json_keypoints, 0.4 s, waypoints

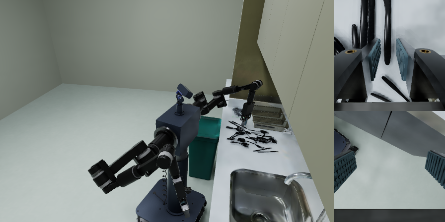R 344 -493 63, 27 2 -96, 63 -76 16, 84. L 395 527 30, -5 5 -100, 38 92 2, 21. Base. Head 47 35. Camera 630 -1168 1005, -44 76 -47, 87 50 0
{"right": {"points": [311.8, -495.5, 178.4, 310.9, -453.7, 54.4, 376.6, -533.1, 71.2]}, "left": {"points": [401.6, 521.2, 149.7, 402.9, 546.0, 30.5, 387.1, 507.8, 29.5]}, "base": [0.0, 0.0, 0.000], "head": [0.814, 0.610]}

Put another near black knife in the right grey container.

{"right": {"points": [311.7, -495.6, 178.3, 310.8, -453.7, 54.3, 376.5, -533.0, 70.9]}, "left": {"points": [406.7, 520.6, 136.6, 407.5, 545.9, 17.4, 391.2, 506.5, 16.6]}, "base": [0.0, 0.0, -0.003], "head": [0.811, 0.608]}
